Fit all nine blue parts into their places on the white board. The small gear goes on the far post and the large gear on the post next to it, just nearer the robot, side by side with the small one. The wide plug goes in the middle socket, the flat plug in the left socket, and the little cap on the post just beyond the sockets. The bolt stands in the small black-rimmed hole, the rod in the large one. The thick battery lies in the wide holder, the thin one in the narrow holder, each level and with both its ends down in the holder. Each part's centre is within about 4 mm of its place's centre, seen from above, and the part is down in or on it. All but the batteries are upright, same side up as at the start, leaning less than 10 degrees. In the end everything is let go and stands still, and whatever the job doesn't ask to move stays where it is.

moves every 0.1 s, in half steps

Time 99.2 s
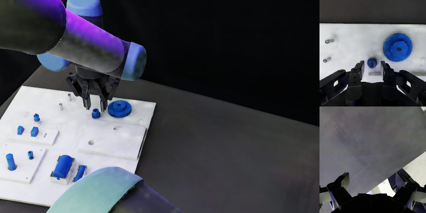C541 R577651392499600499548500412085 L457717501500600501598500482032

L499522496
L499516496
L498510494
L498508494
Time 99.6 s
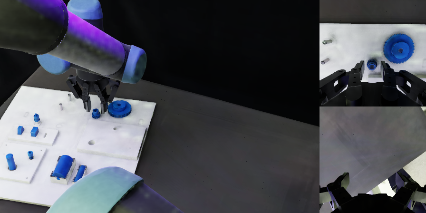C541 R577651392499600499548500412085 L457719501500600501598500482032

L498506494
L499506496
L499504496
hold
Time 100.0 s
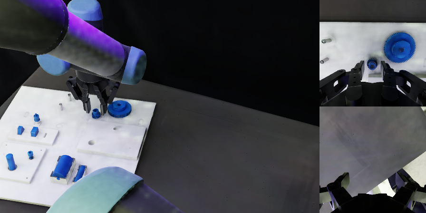C541 R577651392499600499548500412085 L457719500500600500598500482032

hold
hold
hold
hold
L501498502500500500468
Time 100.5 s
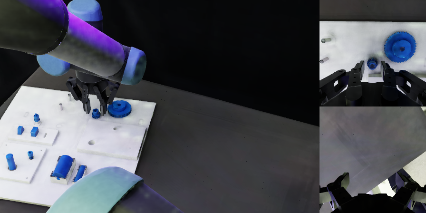C541 R577651392499600499548500412085 L456719500500600500598500482032

L501498502500500500468
L501498502500500500468
hold
L501498502500500500482
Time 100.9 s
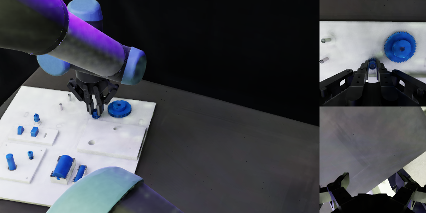C541 R577651392499600499548500412085 L456719500500600500598500482014

L501498502500500500486
L501500502500500500486
L500500500500500500486
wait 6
L500486500
L500472500
L493452504
L487434511
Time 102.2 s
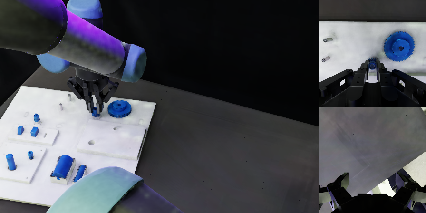C541 R577651392499600499548500412085 L456717500500600500598500482014

L461440534
L436452555
L408472578
L390488592
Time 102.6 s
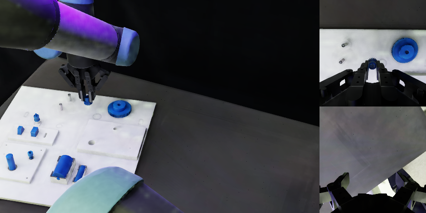C541 R577651392499600499548500412085 L450712506500600500598500482014

L398504585
L413514572
L441514550
L463512529
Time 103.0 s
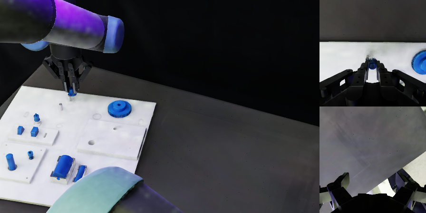C541 R577651392499600499548500412085 L439713515500600500598500482014

L480506517
L490502508
L496500506
L497500503
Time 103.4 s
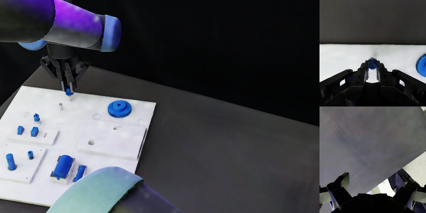C541 R577651392499600499548500412085 L437713516500600500598500482014

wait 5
L499500498
L499500496
L499502496
L499504496
L499504496
L499506498
L499506498
L499508498
L499510498
L499512498
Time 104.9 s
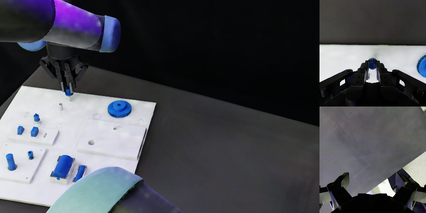C541 R577651392499600499548500412085 L437714516500600500598500482014

L499510498
L499508498
L499506498
L499504498
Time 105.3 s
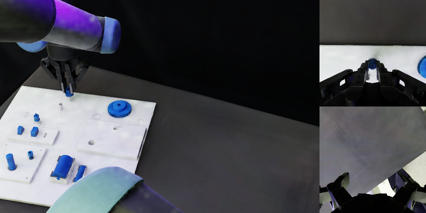C541 R577651392499600499548500412085 L437715516500600500598500482014

L499504498
hold
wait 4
L500508500
L500514500
